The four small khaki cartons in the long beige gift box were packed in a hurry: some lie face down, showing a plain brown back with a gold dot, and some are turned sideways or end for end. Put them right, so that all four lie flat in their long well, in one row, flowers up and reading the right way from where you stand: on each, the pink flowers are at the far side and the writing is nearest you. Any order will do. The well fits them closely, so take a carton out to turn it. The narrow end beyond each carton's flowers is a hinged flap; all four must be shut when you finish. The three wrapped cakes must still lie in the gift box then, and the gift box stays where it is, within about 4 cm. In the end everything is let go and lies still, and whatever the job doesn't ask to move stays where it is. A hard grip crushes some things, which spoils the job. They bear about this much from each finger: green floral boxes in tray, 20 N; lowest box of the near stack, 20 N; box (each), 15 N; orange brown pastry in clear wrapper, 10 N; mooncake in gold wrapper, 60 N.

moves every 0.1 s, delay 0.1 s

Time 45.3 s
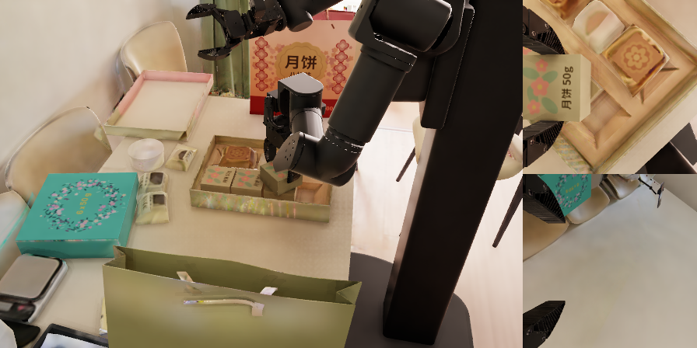C539 R448640575408500460470435570106e582613628 L514722523500600500555500416086e529647441

L505481500500507500500
L511479498501513500500
L523487496501523500500
L531496494500531500500e481487486
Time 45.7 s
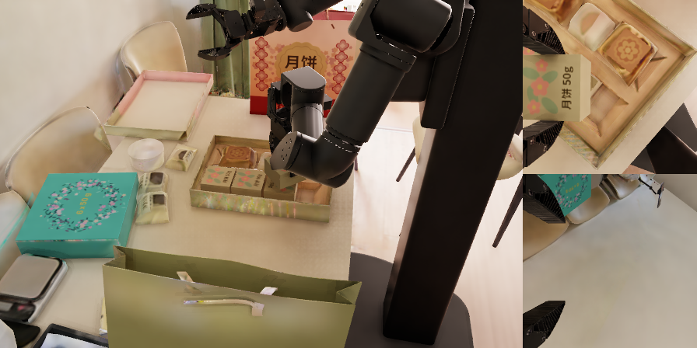C539 R448640575408500460470435570106e582613628 L518715522501600500543499410086e526645439

L534500493500534500500e479486489
L531499493501534501500
L528502494501529501500
L525506494500524500500
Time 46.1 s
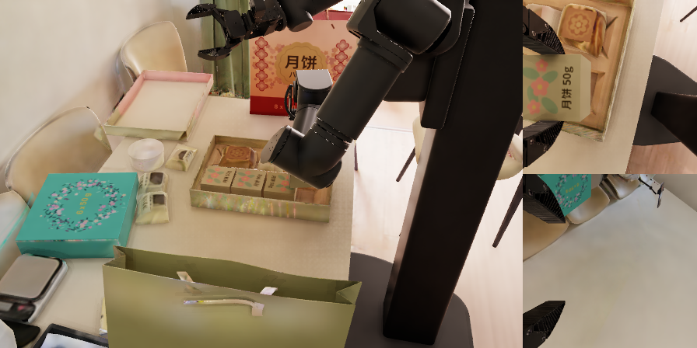C539 R448640575408500460470435570106e582613628 L531715519500600500498500400086e520641435

L514510497500514500500
L504513499500505500500
L499509500
L499503500
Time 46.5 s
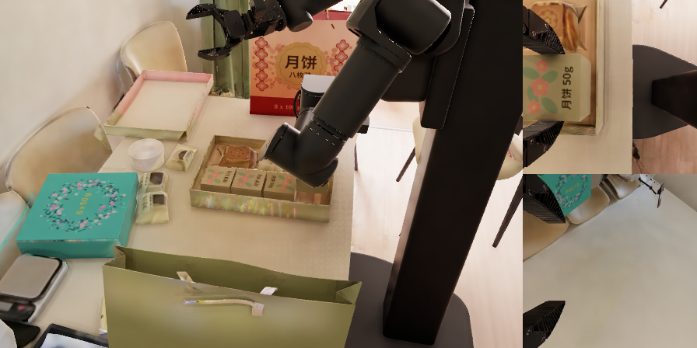C539 R448640575408500460470435570106e582613628 L536719518500600500481500402086e519640435

hold
hold
L502502501
L503504501
L503506500
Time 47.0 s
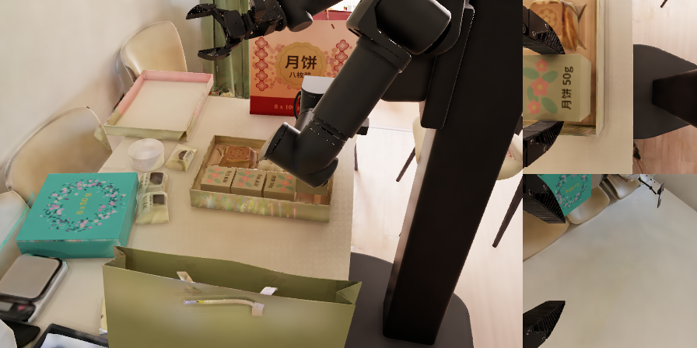C539 R448640575408500460470435570106e582613628 L536720518500600500481500402086e519640435

L501508500
L500507500
L500507500
L500507500
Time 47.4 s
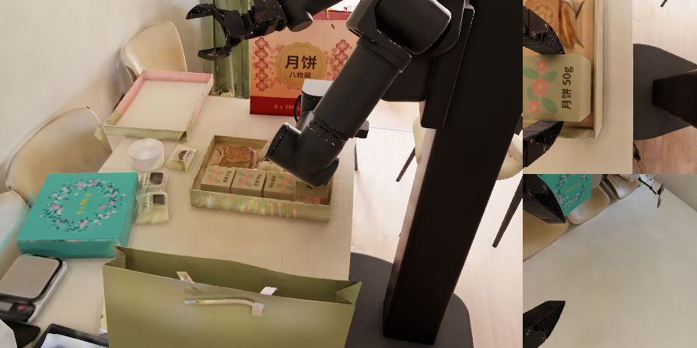C539 R448640575408500460470435570106e582613628 L536723518500600500481500402086e519640435

L500507500
L499507500
L499507501
L499506500
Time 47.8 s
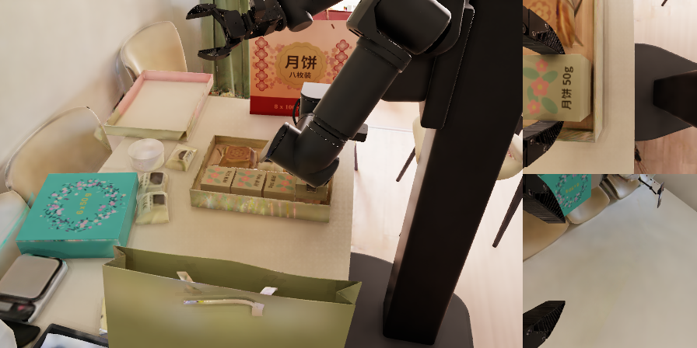C539 R448640575408500460470435570106e582613628 L536726518500600500481500402086e520641436

L500506500
L501507500
L501507500
L501507500
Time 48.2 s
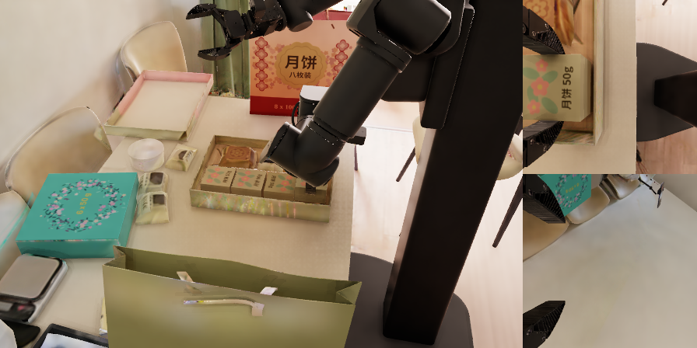C539 R448640575408500460470435570106e582613628 L535728518500600500481500402086e520641437

L501508500
L502507500
L502507499
L502507500
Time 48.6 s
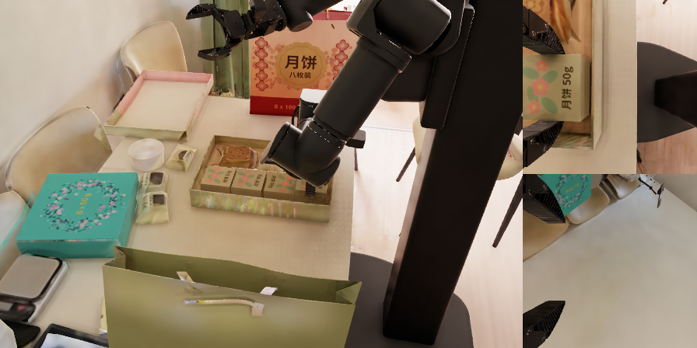C539 R448640575408500460470435570106e582613628 L536731518500600500481500402086e520641437

L502507500
L502506500
L502507499
L501505500
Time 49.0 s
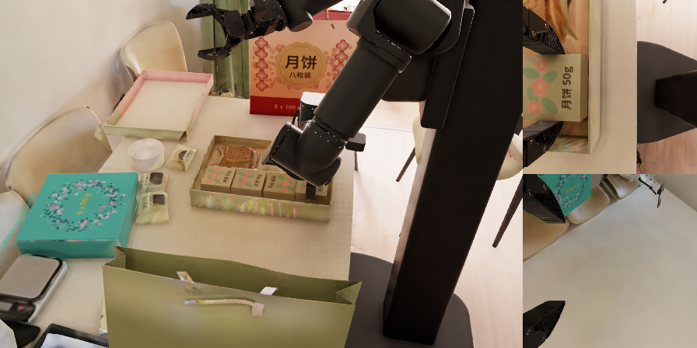C539 R448640575408500460470435570106e582613628 L536733518500600500481500402086e521642438

L501502500
hold
hold
L501500500500500500514
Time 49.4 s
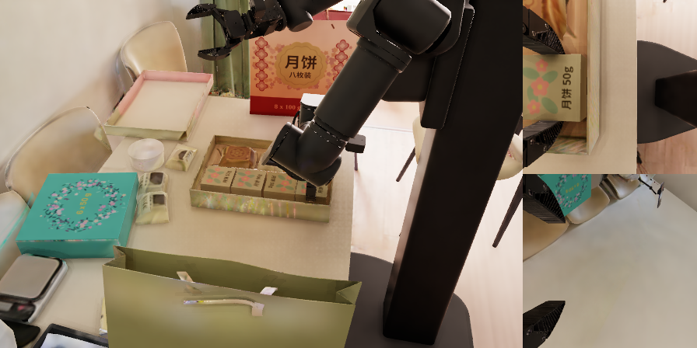C539 R448640575408500460470435570106e582613628 L536734518500600500481500402086e521642438

L501499500500500500514
L501494500500500500512
L501488500500500500505
L498475501
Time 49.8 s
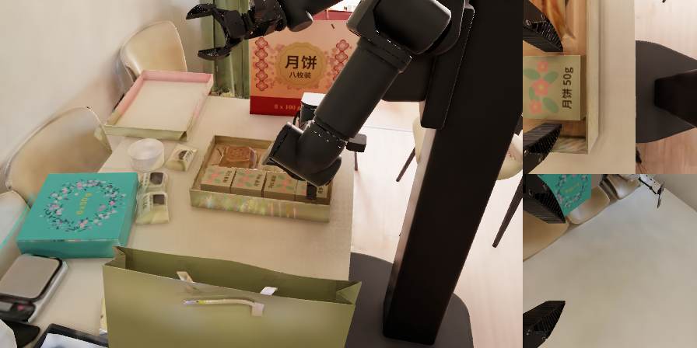C539 R448640575408500460470435570106e582613628 L537733518500600500480500402099e521642438

L494465501
L474470507
L456481509
L446489509
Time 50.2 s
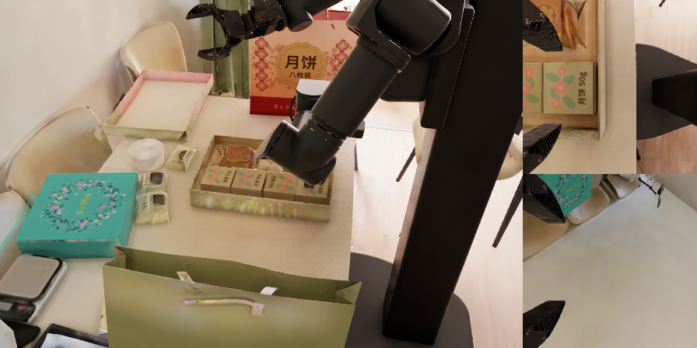C539 R448640575408500460470435570106e582613628 L532722519501600499480500402100e517639437

L450493509
L464496507
L475497505
L490499502
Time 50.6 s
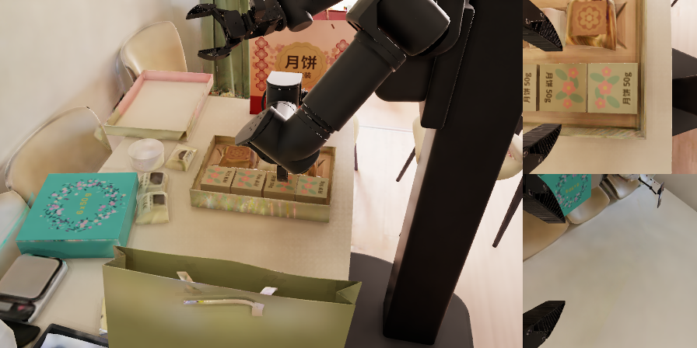C539 R448640575408500460470435570106e582613628 L516720522500600500480500402100e511635439

L495499501
hold
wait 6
L499505500
L499509500
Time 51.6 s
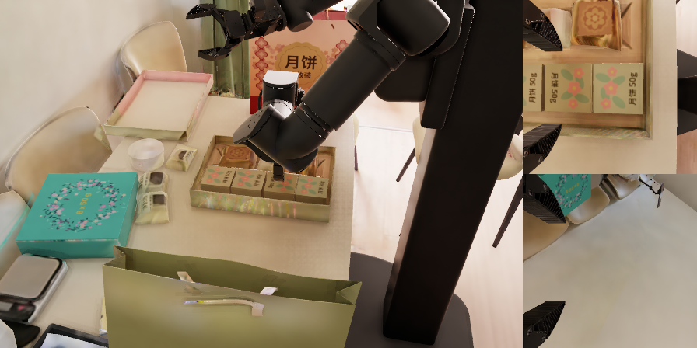C539 R448640575408500460470435570106e582613628 L514720523500600500481500402100e510634440

L500518500
L501525499
L502528498
L502526498
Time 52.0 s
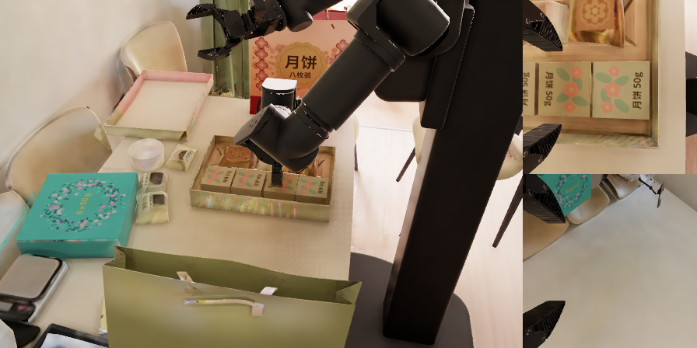C539 R448640575408500460470435570106e582613628 L513727523500600500481500402100e511635442

L503520498
L503515498
L502508499
L502504499
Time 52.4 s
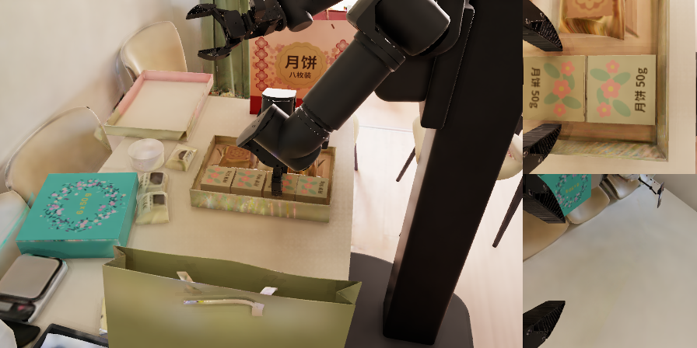C539 R448640575408500460470435570106e582613628 L513734523500600500481500402100e512637444

L502502499
L503501499
L503501500
L503501500
hold
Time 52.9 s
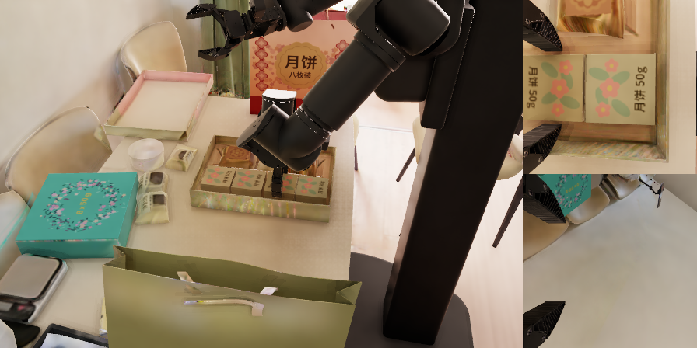C539 R448640575408500460470435570106e582613628 L513735523500600500481500402100e512637444

hold
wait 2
L500500500500500500495
L500500500500500500495
L500500500500500500495
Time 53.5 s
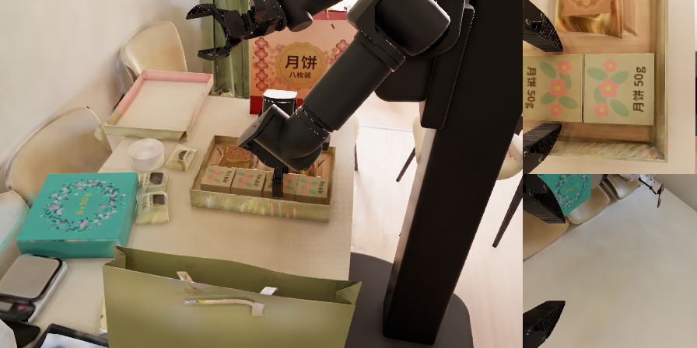C539 R448640575408500460470435570106e582613628 L514735523500600500481500402098e512637444

L500500500500500500493
L500500500500500500493
L500500500500500500493
L500500500500500500493
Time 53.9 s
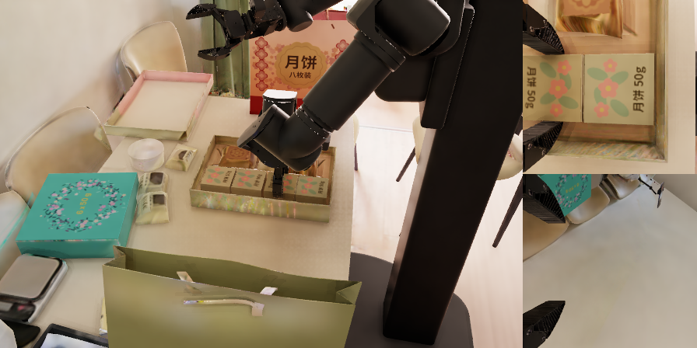C539 R448640575408500460470435570106e582613628 L514735523500600500481500402089e512637444

L500500500500500500493
L500500500500500500493
L500500500500500500493
L500500500500500500495
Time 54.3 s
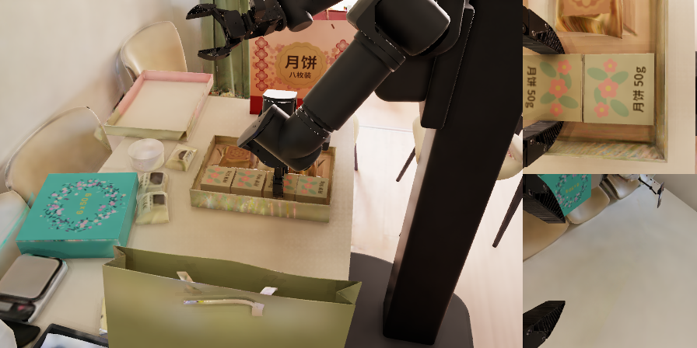C539 R448640575408500460470435570106e582613628 L514735523500600500481500402086e512637444

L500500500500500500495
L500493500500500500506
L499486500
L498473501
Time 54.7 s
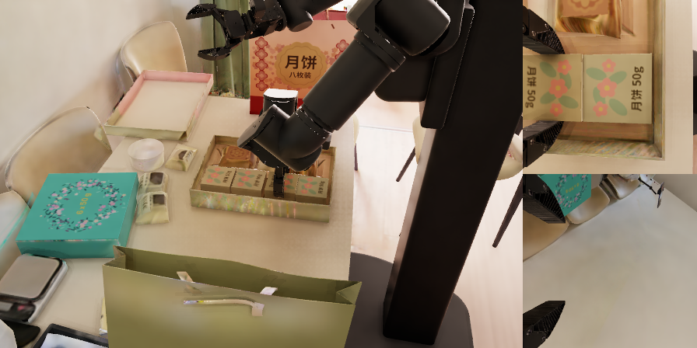C539 R448640575408500460470435570106e582613628 L514733522500600499480499402086e512637443

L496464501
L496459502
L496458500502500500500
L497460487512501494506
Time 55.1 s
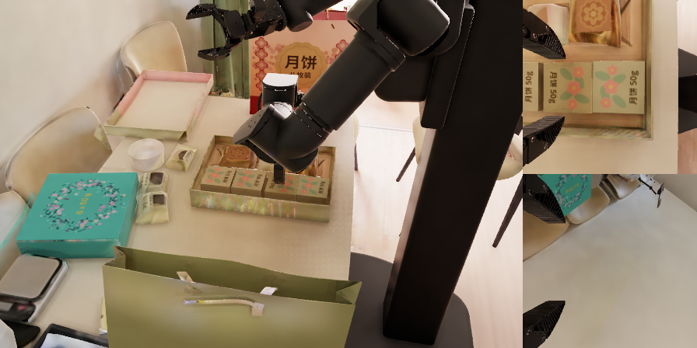C539 R448640575408500460470435570106e582613628 L514720522501600499480499402082e510634439

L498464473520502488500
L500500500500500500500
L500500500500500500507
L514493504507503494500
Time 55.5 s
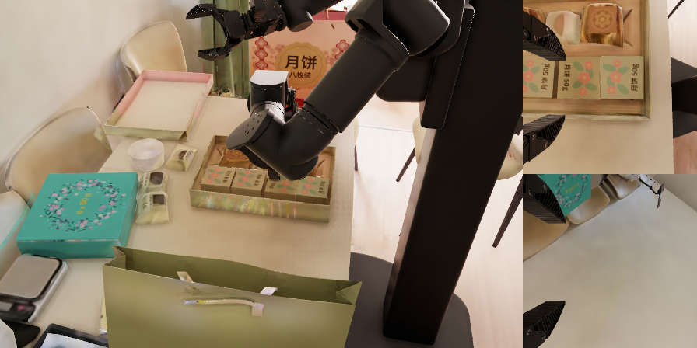C539 R448640575408500460470435570106e582613628 L515712519508599511479512403079e509629427

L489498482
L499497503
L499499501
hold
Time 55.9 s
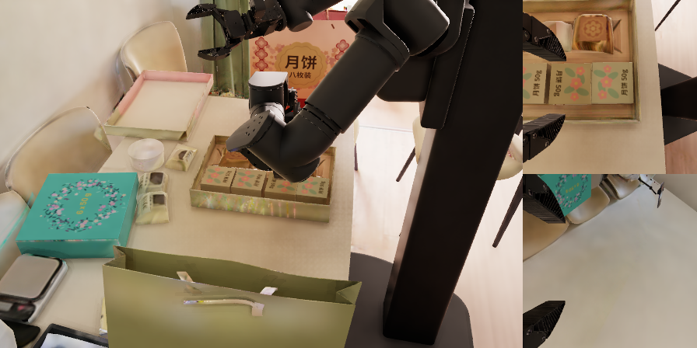C539 R448640575408500460470435570106e582613628 L515711517511598514479516403078e509628426

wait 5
L499504503498499502522
L499508505496499503522
L500516510493499505518
L499523513489498507507
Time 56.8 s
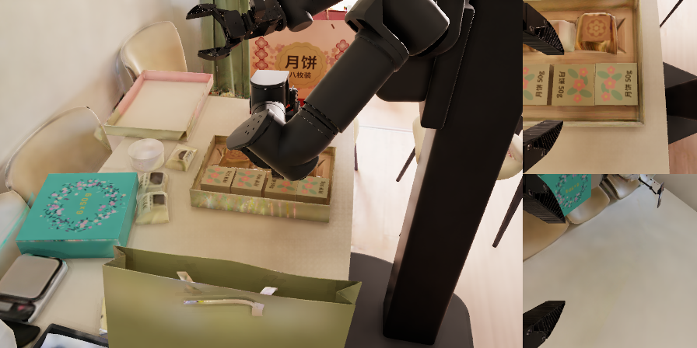C539 R448640575408500460470435570106e582613628 L514713519507599510480511403095e509630429

L502520512491499505500
L503514508494500503500
L500508502497499502500
L502503501
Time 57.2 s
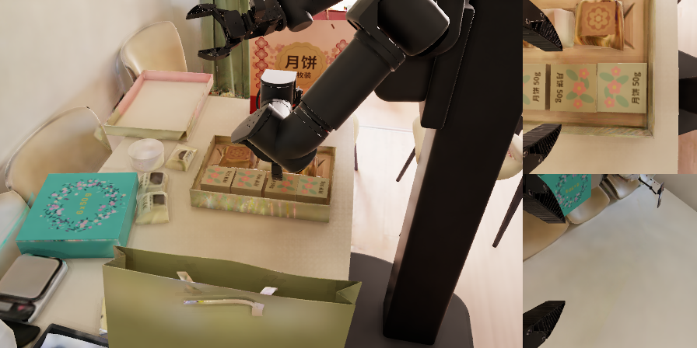C539 R448640575408500460470435570106e582613628 L513719523500600500481500402100e509634439

L502502499
L502502499
L502501499
L502501499
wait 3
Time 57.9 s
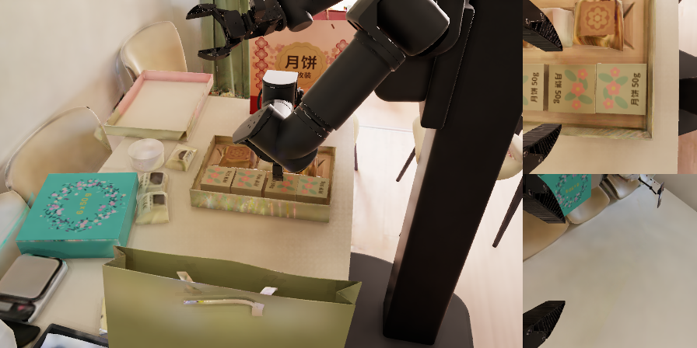C539 R448640575408500460470435570106e582613628 L514720523500600500481500402100e510634440

hold
L501505499
L502510499
L503519498
L504524498
L503526498
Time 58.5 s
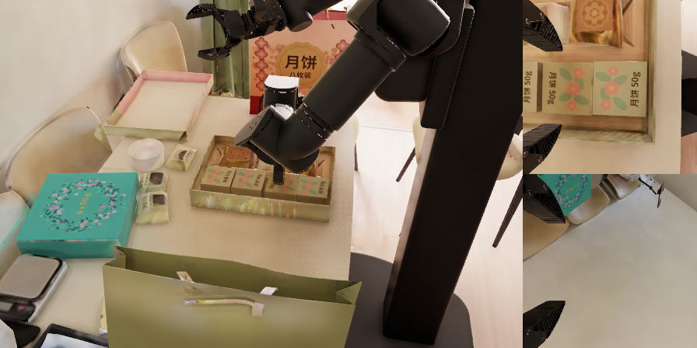C539 R448640575408500460470435570106e582613628 L514725522499600500482500402100e511635440

L502526499
L500520499
L500515499
L500508500
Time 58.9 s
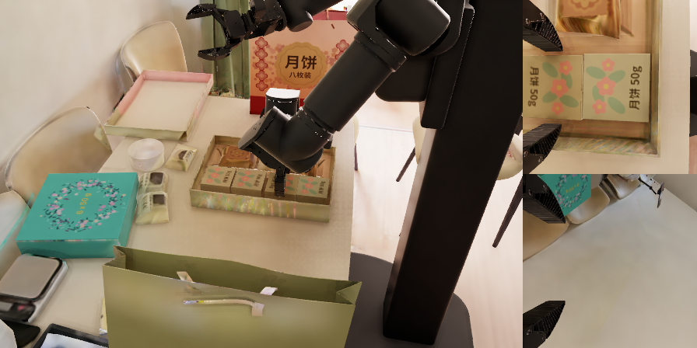C539 R448640575408500460470435570106e582613628 L515734522499600500482500402100e513637442

L501503500
hold
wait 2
L500500501500501500495
L500500501500501500495
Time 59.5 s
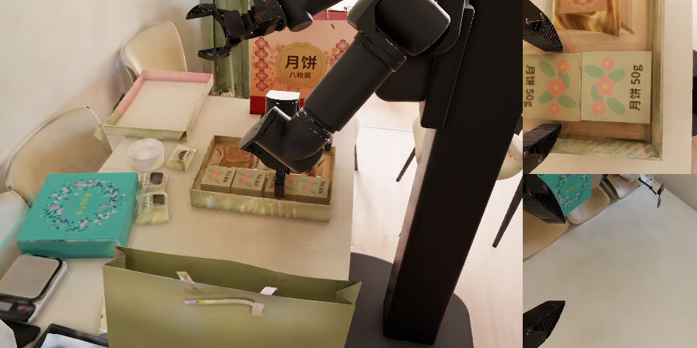C539 R448640575408500460470435570106e582613628 L515735522500600499481499402100e513637443

L499500501500501500495
L499500500500500500493
L499500500500500500493
L500500500500500500493
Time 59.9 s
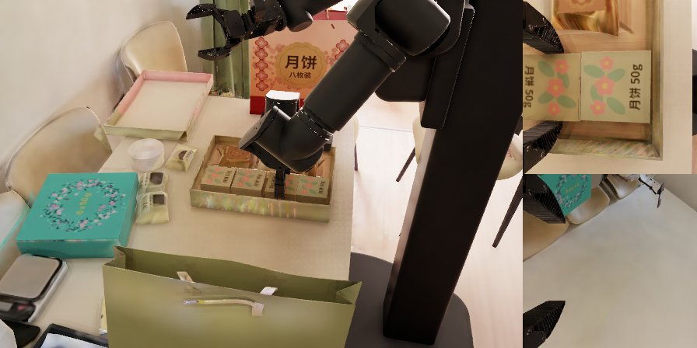C539 R448640575408500460470435570106e582613628 L515735522500600499481499402093e513637443

L500500500500500500493
L500500500500500500493
L500500500500500500493
L500500500500500500493
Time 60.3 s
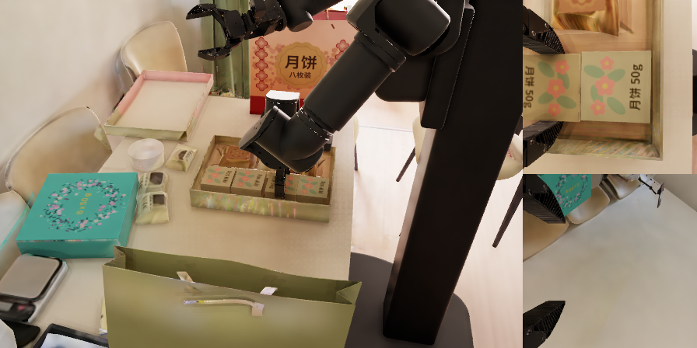C539 R448640575408500460470435570106e582613628 L515735522500600499481499402086e513637443

L500500500500500500495
L500500500500500500495
L498494500500500500506
L496488501
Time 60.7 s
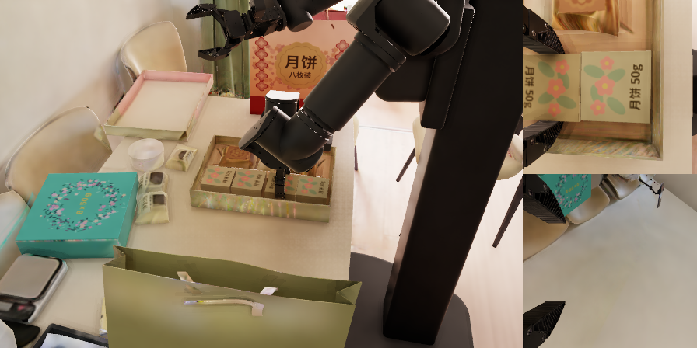C539 R448640575408500460470435570106e582613628 L515735522500600499481499402086e513637443

L496476502
L497467502
L498460502
L498458501
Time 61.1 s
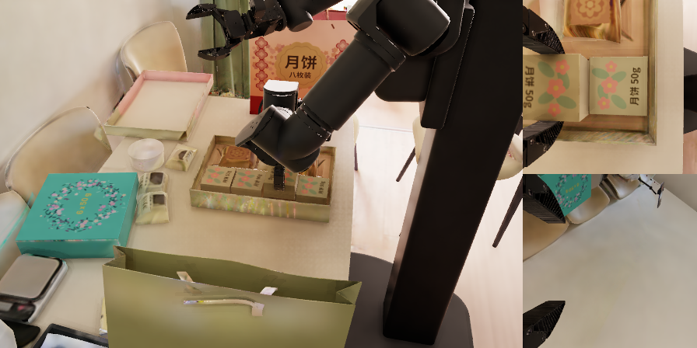C539 R448640575408500460470435570106e582613628 L514725521500600499481499402086e511635439

L498460489510501495500
L498463477517503490500
L493465457522498484500
L495462455526495479500
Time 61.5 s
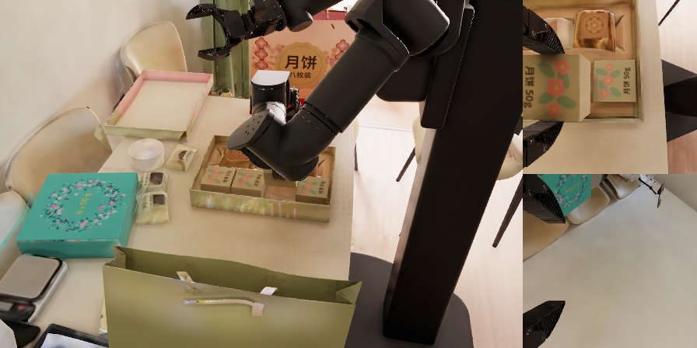C539 R448640575408500460470435570105e582613628 L515710516512598516480518404086e510627424

L491467453520483477500
L493471464513475475500
L497479473507471475500
L497484478503469475500
